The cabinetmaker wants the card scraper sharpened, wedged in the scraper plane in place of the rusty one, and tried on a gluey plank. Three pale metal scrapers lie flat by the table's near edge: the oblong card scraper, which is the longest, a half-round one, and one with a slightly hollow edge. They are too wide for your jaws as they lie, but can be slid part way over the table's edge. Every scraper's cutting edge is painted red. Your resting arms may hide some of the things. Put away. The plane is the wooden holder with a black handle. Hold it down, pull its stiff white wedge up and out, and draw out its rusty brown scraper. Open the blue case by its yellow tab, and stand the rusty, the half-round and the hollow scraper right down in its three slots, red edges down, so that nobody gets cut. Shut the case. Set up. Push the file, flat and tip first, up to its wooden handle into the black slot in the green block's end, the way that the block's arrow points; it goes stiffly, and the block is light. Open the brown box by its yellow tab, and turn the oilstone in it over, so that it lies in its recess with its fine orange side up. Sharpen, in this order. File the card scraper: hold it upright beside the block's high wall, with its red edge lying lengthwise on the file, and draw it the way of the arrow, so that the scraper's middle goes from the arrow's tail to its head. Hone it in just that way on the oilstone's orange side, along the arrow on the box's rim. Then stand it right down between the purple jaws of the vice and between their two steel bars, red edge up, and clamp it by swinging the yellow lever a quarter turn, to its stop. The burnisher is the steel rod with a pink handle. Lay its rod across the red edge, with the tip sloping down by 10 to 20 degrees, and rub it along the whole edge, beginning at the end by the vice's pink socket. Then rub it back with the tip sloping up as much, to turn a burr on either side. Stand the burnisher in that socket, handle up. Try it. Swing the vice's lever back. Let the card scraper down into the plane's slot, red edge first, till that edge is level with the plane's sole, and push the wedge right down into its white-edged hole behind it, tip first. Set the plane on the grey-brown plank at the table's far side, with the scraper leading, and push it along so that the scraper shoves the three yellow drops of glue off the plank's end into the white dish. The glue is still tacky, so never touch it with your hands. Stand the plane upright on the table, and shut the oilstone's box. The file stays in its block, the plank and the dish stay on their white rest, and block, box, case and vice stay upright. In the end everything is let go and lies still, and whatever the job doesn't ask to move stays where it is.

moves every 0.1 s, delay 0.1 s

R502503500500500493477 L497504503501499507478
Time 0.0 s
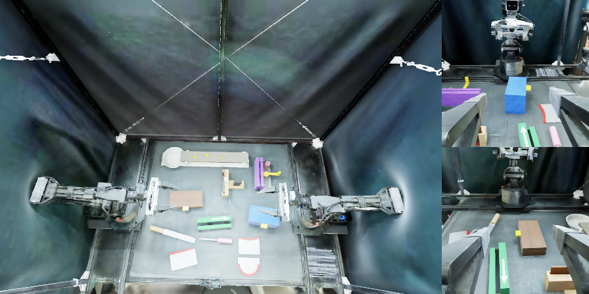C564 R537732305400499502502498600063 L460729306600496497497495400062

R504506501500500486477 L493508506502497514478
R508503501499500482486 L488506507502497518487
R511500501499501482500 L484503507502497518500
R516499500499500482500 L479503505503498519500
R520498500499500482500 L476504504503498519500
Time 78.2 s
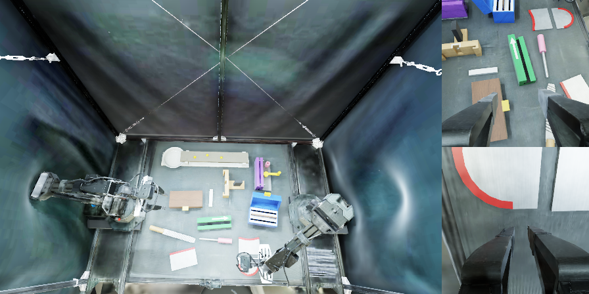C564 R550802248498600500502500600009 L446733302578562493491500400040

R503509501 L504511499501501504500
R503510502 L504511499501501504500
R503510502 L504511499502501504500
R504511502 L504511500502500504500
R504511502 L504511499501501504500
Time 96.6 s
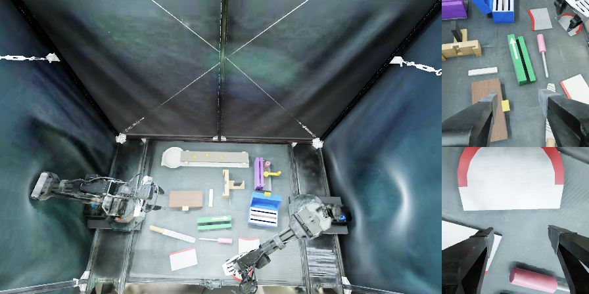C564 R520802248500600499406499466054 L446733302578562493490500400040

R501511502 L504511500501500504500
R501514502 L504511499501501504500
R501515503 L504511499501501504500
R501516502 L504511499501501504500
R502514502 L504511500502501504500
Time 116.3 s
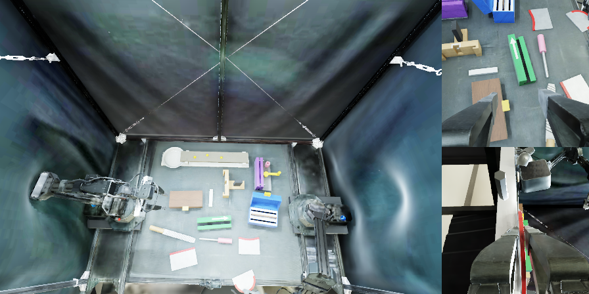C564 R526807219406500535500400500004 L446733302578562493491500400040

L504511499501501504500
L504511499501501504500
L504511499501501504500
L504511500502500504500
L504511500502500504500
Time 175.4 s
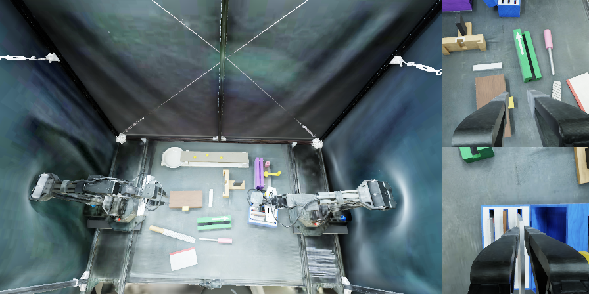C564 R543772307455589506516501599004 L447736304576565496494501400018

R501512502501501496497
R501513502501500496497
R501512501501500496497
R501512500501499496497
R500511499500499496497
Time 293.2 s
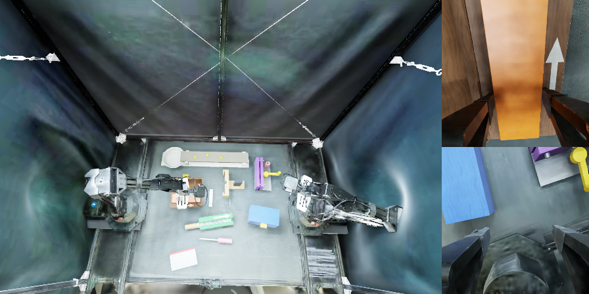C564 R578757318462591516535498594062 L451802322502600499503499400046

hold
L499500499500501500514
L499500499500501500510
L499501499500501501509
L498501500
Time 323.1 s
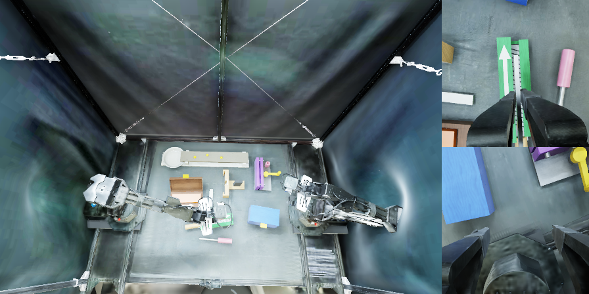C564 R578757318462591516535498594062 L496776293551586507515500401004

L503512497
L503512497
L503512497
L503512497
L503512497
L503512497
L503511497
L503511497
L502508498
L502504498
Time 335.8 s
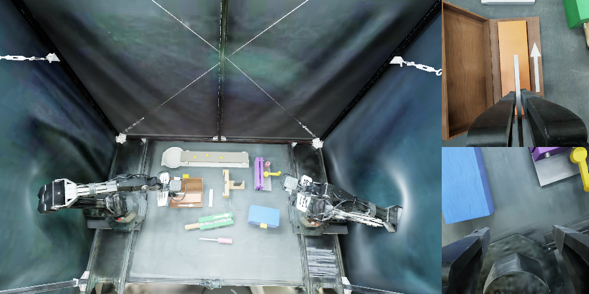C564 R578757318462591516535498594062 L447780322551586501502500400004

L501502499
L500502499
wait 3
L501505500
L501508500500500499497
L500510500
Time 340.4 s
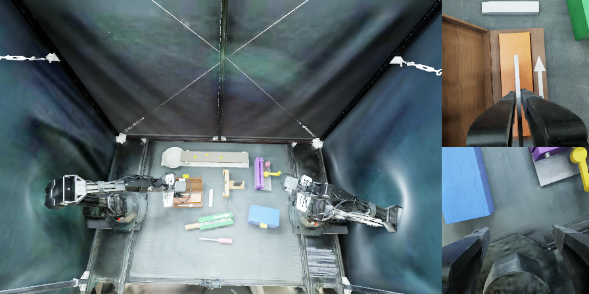C564 R578757318462591516535498594062 L453785323554584502502501400004

L517501500
L517501499
L517501499
L517501498
L518501498
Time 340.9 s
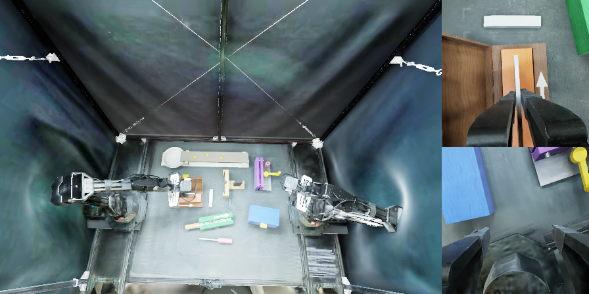C564 R578757318462591516535498594062 L459785323554584502503501400004

L518501498
L517502498
L500500500
L500500500
L493500500
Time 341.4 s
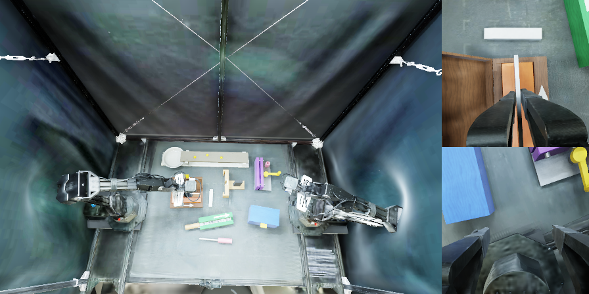C564 R578757318462591516535498594062 L464785323554584502503501400004

L493500500
L496500500
L501499500
L502499500
L502500500
hold
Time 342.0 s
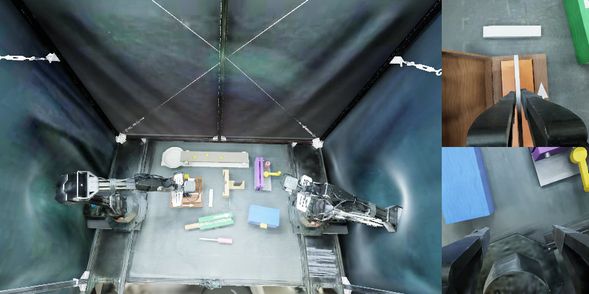C564 R578757318462591516535498594062 L463785323554584502502501400004

L502499500
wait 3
L501486500
L501472500
L489469500
L484469500501500497497
L485476502501500497497
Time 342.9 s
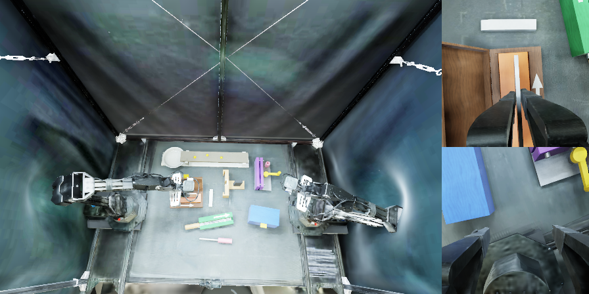C564 R578757318462591516535498594062 L460781322551586500501500400004

L484487501
L484492501
L486494500
L489494500
L491494500
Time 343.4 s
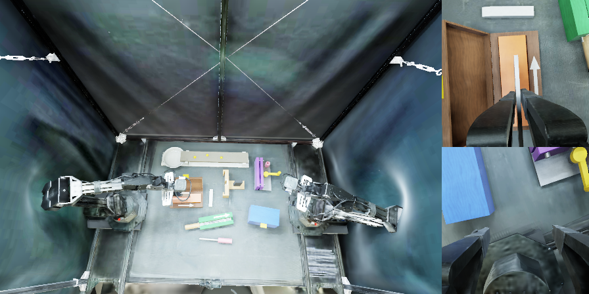C564 R578757318462591516535498594062 L452778322551586501501500400004

L493494501
L494495501
L494495501
L494495501
L496495501
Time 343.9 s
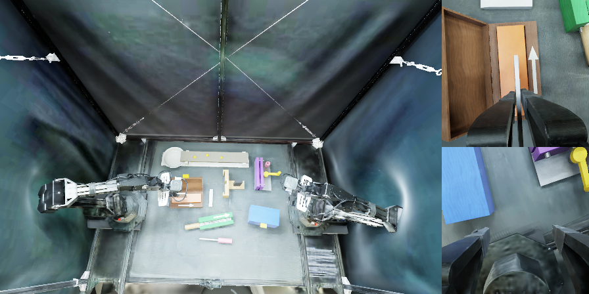C564 R578757318462591516535498594062 L448778321551586501501500400004

L500494502
L502494502
L502494502
L503494501
L503494501
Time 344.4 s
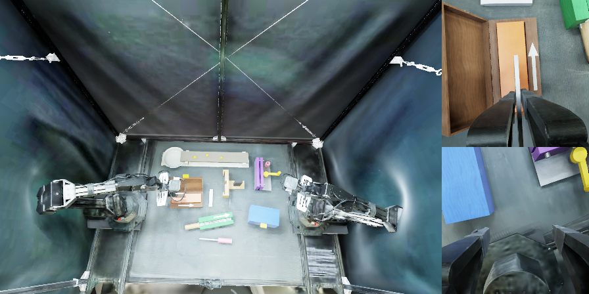C564 R578757318462591516535498594062 L447778322551586501501500400004

L503494501
L503494501
L503494501
L503494501
L503496501
L503496501
L502497501
L502497501
L502497501
L502497501
L502498501
L502498501
L502497501
L502497501
L502497501
L502498501
L502504501
L502510501
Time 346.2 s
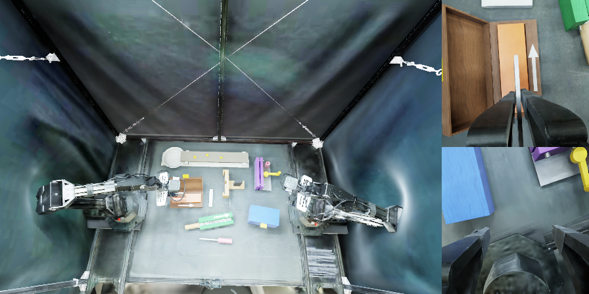C564 R578757318462591516535498594062 L447777322552585501501500400004

L501511501
L500513500499500500497
L499514500
L499514501
L499510500
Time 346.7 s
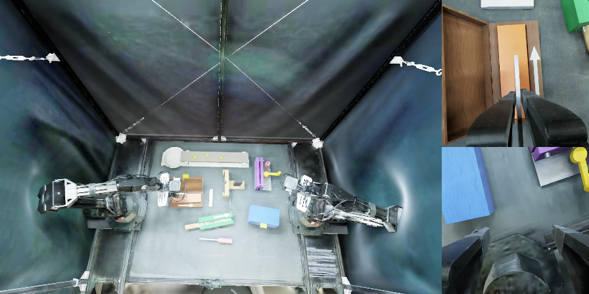C564 R578757318462591516535498594062 L448781322554584501501500400004

L499509500
L499510500
L499511500
L499512500
L498510500
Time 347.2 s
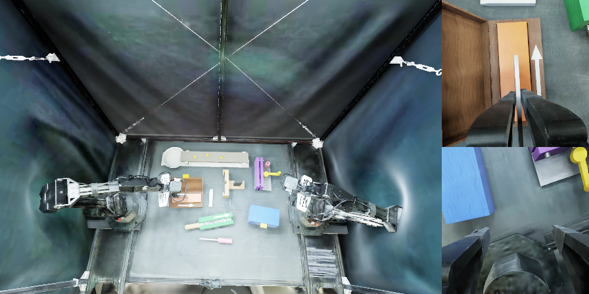C564 R578757318462591516535498594062 L448784322554584501502500400004

L498507500
L499504500
L498504500
L498503500
L498503500
L498503500
L498503500
L499503500
L499503500
L498503500
L498503500
L499503500
L498503500
L505503500
L512504500
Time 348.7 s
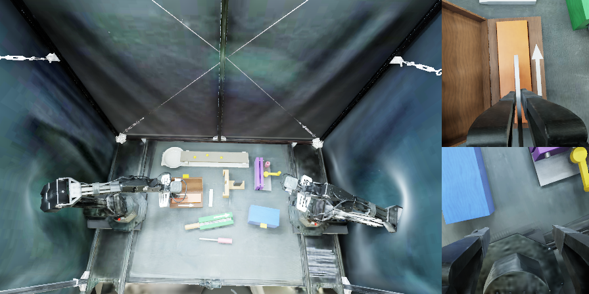C564 R578757318462591516535498594062 L448785322554584501502500400004

L518504500
L519505499
L520504499
L520504498
L520503498
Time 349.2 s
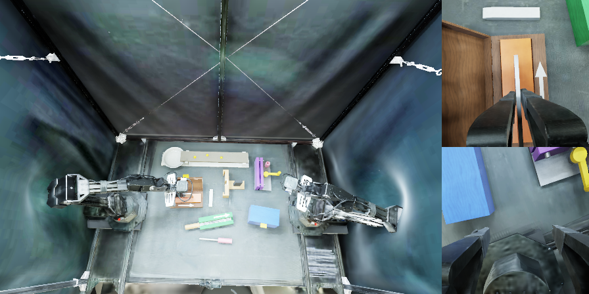C564 R578757318462591516535498594062 L456785323555584501503500400004

L520503498
L520502498
L520502498
L520502498
L520503498
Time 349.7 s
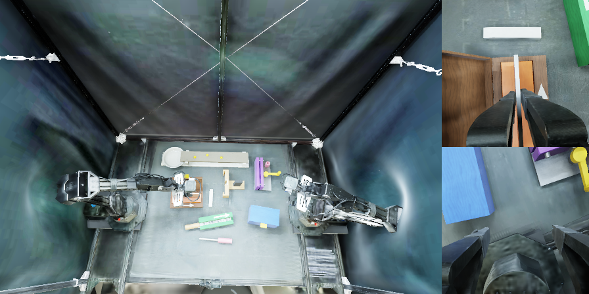C564 R578757318462591516535498594062 L465785323554584501503500400004

L519502498
L516502497
L513502497
L508502497
L507502497
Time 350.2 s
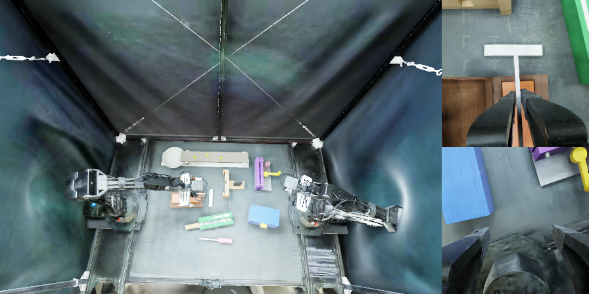C564 R578757318462591516535498594062 L471785324554584501502500400004

L508502497
L508502497
L509501497
L508501497
L505501497
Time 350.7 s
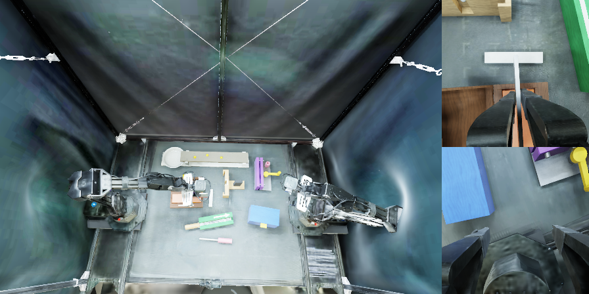C564 R578757318462591516535498594062 L475785324554584501502500400004

L503501497
L501501497
L502500497
L501501497
L501500497
L501500497
L501500497
L501501497
L501501497
L501501497
L501501497
L501500497
R499476500500500500468 L501486498
R497451501500500500468 L500472499
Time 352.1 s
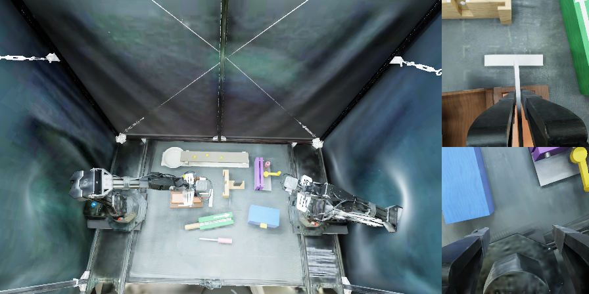C564 R578756318462591516535498594056 L475785324553585501502500400004

R496444502501500500480 L503467500498498500497
R498449503501500499500 L506468502496496499497
R498454503501500498500 L506473501495496500497
R499467503 L505479502496496499497
R492475513505502493500 L508482501492494500497
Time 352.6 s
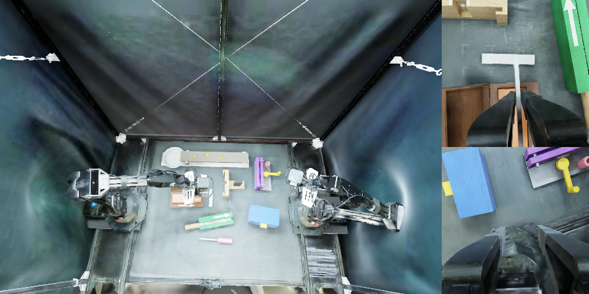C564 R577736318463592516535497594031 L475778322549587497505494400004

R487478523508504488500 L511484500488491501497
R487483519507502489500 L510488501489492502497
R482488521509503489500 L511489500487492503497
R477491525513504487500 L513487498484491504497
R481494518510502490500 L511488499488493502497
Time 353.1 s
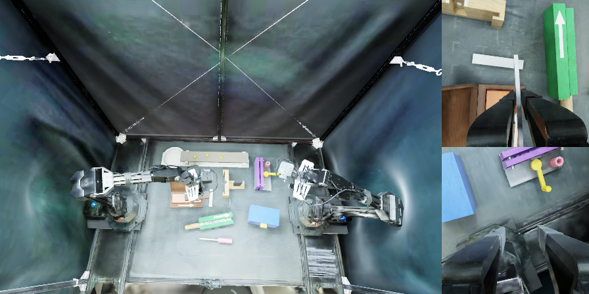C564 R572730327480594528538482591031 L479774321545588488516478404004

R478493516511502491500 L512487499488493502497
R474491519514503491500 L514485497485492502497
R478492514512502493500 L511487498488494502497
R474492511513501493500 L512483499486495501497
R470490512516502493500 L513479498484495501497
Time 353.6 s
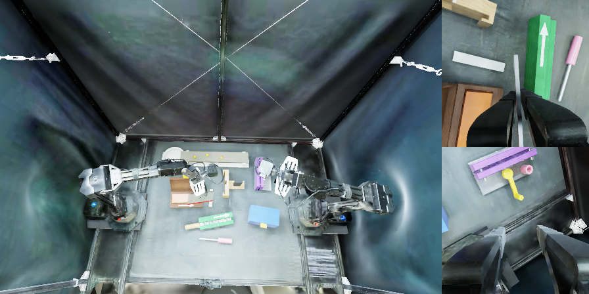C564 R561728334497590543536461585031 L483770319542587474527461412004

R474492509513501494500 L512481499486495501497
R473491506514501496500 L512481500486496501497
R468490506517501496500 L514481499483497500497
R472490503515501497500 L512483500486497500497
R470490499515500498500 L513483502485496499497
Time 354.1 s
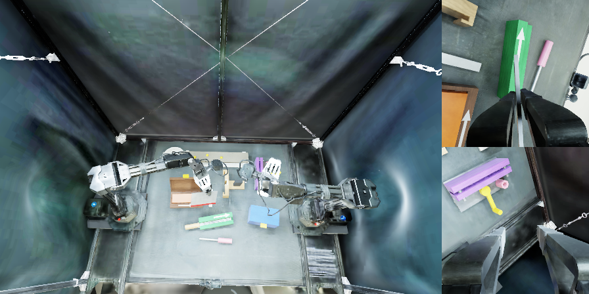C564 R548728338508579561531440574031 L488765318540581457534444425004

R467489498517500499500 L513483500484497499497
R470490497515499500500 L512485501485497499497
R469491493516499500500 L512486502485497499497
R467490491518499501500 L514486503484497499497
R470490490516498502500 L513486502485498499497
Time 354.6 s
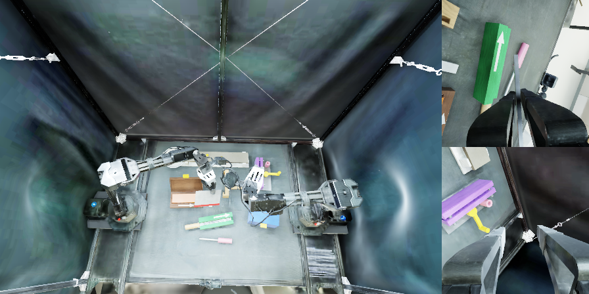C564 R533727336511563577526423559031 L492761318540571442538429441004

R470490487516497503500 L513488503485498498497
R469490484517497504500 L513488503484498498497
R472491483516498504500 L512488504484497498497
R472491480516497505500 L512489505484497497497
R472491477516496506500 L513490506484497497497
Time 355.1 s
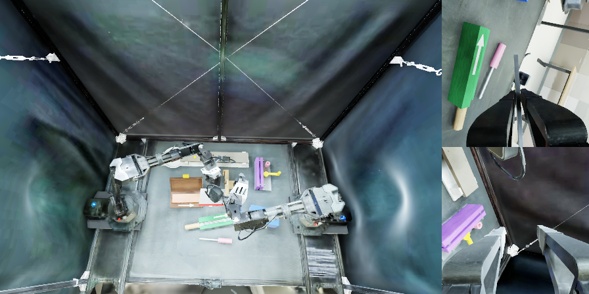C564 R519728330508543590522411540031 L497760319542556428541418460004

R474490477515496506500 L513490505485498497497
R476494474515495507500 L512489507485498496497
R477497473515495508500 L512489510484498494497
R478499471514495508500 L512489512484497494497
R484508478510496507500 L511489515485497493497
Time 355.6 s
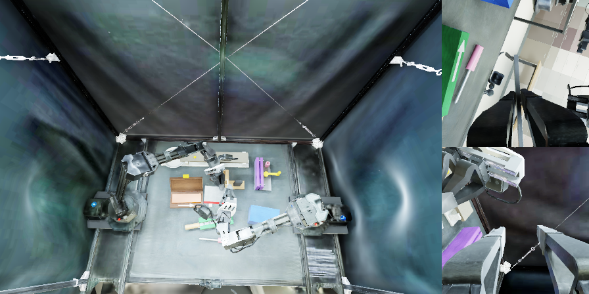C564 R506732319500522598523405521031 L502761322545537419541411481004

R490517486506497506500 L510488516486496492497
R494522492504498505500 L509488517487496492497
R498515496503499504500 L506487513491497493497
R501512497502499503500 L505487512493498493497
R504510499501499503500 L504487511493498493497
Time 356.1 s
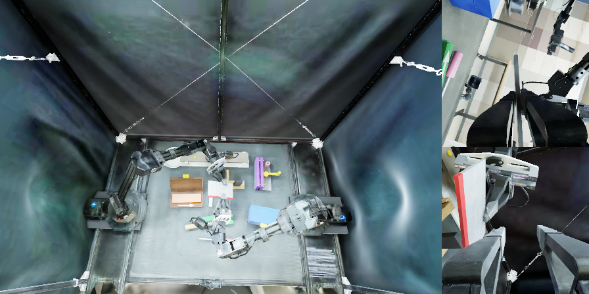C564 R501743314496514599526404515031 L506761328550520416537407500004

R505510500501499503500 L504488511494498493497
R504507499501500503500 L503487511495498493497
R504503499500500503500 L502487510496498494497
R504501499500500503500 L502487508496499494497
R504498499500499504500 L501487507497499495497
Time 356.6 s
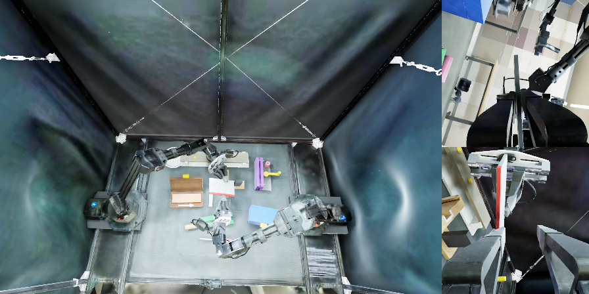C564 R502751314496514599525404514031 L507761331553510416533406509004

R503498499500499504500 L501487506498499495497
R503497499500500503500 L501487507498498495497
R503498499 L501487507498498495497
R503495499501500503500 L501487505498499495497
R503492500501500504500 L500487504499500495497
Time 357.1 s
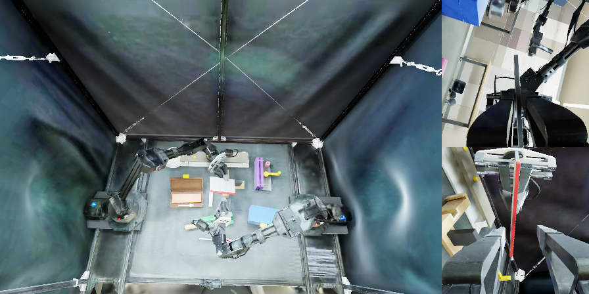C564 R502755314496514599525404514031 L508761333554506416532406514004

R503490500501500504500 L500486503500500495497
R503489499500499503500 L500486503500499495497
R503489500500499503500 L500486502500500496497
R503488499500499503500 L499487503500499496497
R503487499500500504500 L499487503500500496497
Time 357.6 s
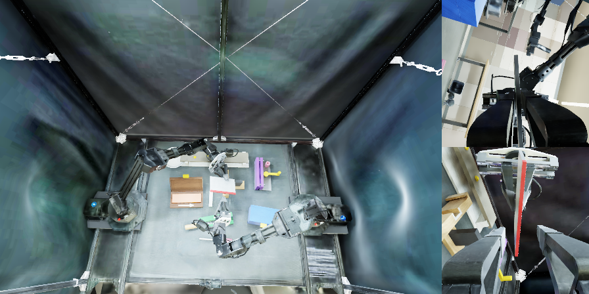C564 R502756314496514599525404514031 L508761333554505416531406514004

R503486499500500504500 L500487502501500496497
R503486499501500504500 L499487502501500496497
R503486499501500504500 L499487503501499496497
R502486499500500504500 L499487503501499497497
R502487499500499504500 L499487502500500497497
R502487499500500504500 L499487502500500497497
R502486499500500504500 L499487502500500497497
R503486499500500504500 L499487502500500497497
R502486499500500504500 L499487502500500497497
R502486499501500504500 L499487502500500497497
R502486499501500504500 L499488503501499496497
R502486499500500504500 L499488502501499496497
R502486499500499504500 L500488502501499497497
R502486499500499504500 L500488502
R502487499500499504500 L499488501
R503486499501500504500 L499488501
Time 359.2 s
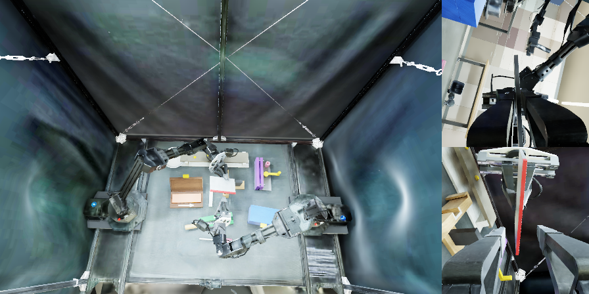C564 R502756314496514599525404514031 L508761333555505416530406514004

R502486499500500504500 L500488502
R503486499501500504500 L499488501
R502486499501500504500 L499488501
R502486499500500504500 L499487501500500497497
R502486499500500504500 L499488501500500497497
R502487499500500504500 L499488501500500497497
R502486499501499504500 L500488501501500497497
R502486499500499504500 L500488502
R502486498500499504500 L500488502501499497497
R502486498500500504500 L500489501
R502486499500500504500 L500489501
R503486499501500504500 L499489501
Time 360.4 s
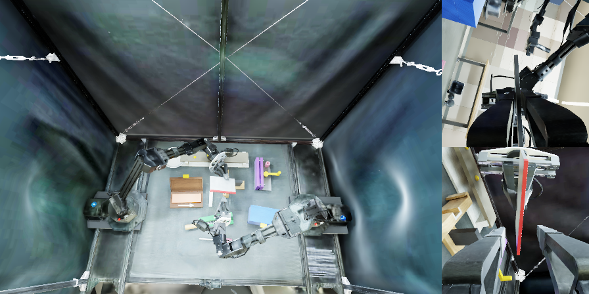C564 R502756314496514599525404514031 L508761334555505416530406514004

R502486499500500504500 L499488501
R502486499500500504500 L499488501
R502486499500500504500 L499489501
R502486499500500504500 L498490501
R502486499500500504500 L499490500
R502486499500500504500 L499490500
R502486499500500504500 L499490500
R502486499500500504500 L499490500
R502486499500500504500 L499490500
R502486499500500504500 L499490500
R502486499500500504500 L499490500
R502487499500500504500 L499490500
R502487499500499504500 L499490500
R502487499500499504500 L499490500
R502486499500499504500 L499490500
R502486500500500504500 L499490500
R502487500500500504500 L499490500
R502487504500500504515 L499490500
R503488508500500505515 L499491500
R504490511500500505509 L499491500
R504489514500501506500 L499492500
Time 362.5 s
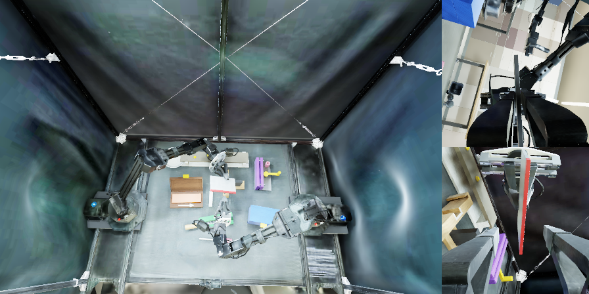C564 R502757314495514599526404514044 L508760334555504417529405514004

R504488517500501505500 L499493500
R503488519500501505500 L499497500
R502488517500500504500
R502488515500501504500
R502488513500501504500
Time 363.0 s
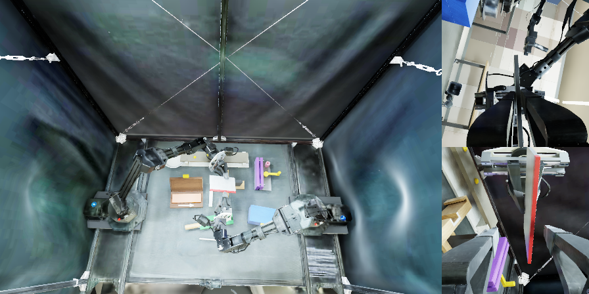C564 R502758319496514599527405514045 L508758334555504417528405514004

R503488512500500504500
R503488512500500504500
R503487512500500504500
R502487509501501504500
R502487507500501504500
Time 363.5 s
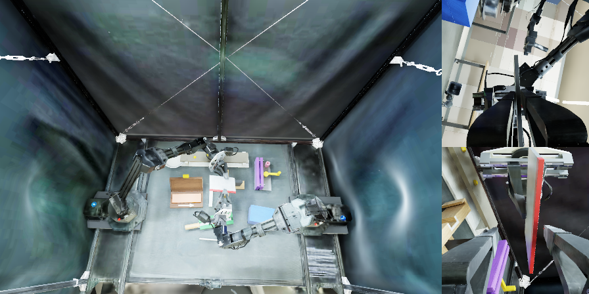C564 R502758323496514599528405515045 L508758334555504417528405514004

R503487504500500503500
R502487504500500503500
R503487504500500503500
R502487504500500504500
R503487504501501503500
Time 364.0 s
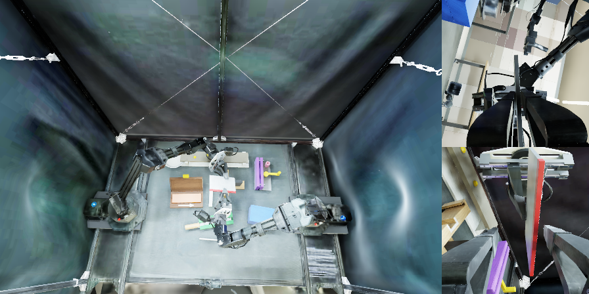C564 R502758324495514599528405515045 L508758334555504417528405514004

R503486503500501503500
R503486503500501503500
R502487503500501504500
R502487503500501504500
R503487503500501503500
R503487503500501503500
R502482505501500502500
R501476507501501501500
R502478507
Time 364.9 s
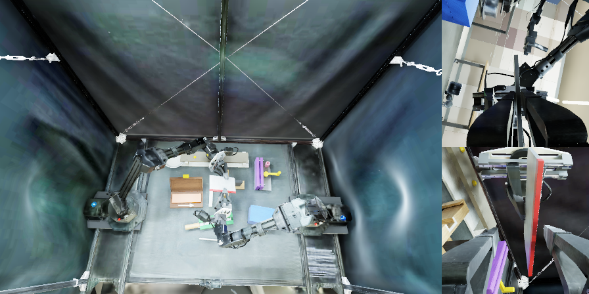C564 R502758324495513599526404514045 L508758334555504417528405514004

R502480506500501503500
R502483504500501504500
R501484503500500504500
R501484503500500504500
R501484503500500504500
R502484503500500504500
R502485503500500504500
R502485503500500504500
R502485503500501504500
